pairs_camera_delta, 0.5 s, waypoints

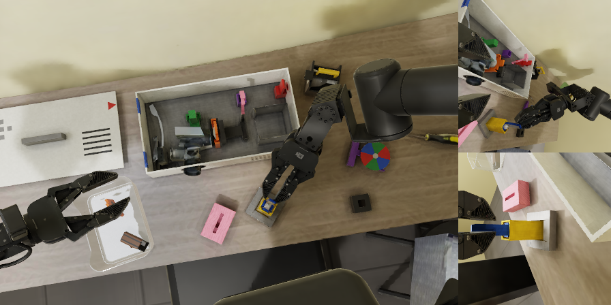R 100 94 862, -36 72 59, 86 50 -8, 16. L -209 70 757, 82 -39 42, 48 86 -15, 48. Camera 990, 0 -17 -99

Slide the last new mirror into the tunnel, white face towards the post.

R: position x=+0 y=+2 z=+12 rotation rx=-0.1 ry=+0.0 rz=+0.0 grip=-16 | L: position x=+0 y=+0 z=+0 grip=+1
